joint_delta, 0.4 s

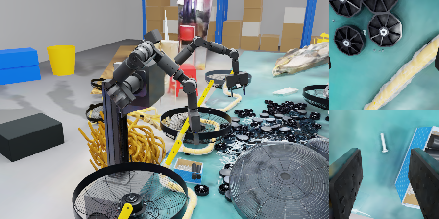R joints 41 75 96 82 -23 43 -12, 491 -363 151, 13 -4 -99, 34 -94 8, 34. L joints -47 72 102 -63 7 -61 -91, 617 499 161, 15 10 -98, -93 -32 -18, 82. Torso joints 479. Base. Head 0 60. Camera 786 -1783 849, -29 89 -34, 95 31 0

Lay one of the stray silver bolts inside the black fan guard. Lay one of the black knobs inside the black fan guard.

R455500508473494499465499 L544500487543509487560499 B500500500
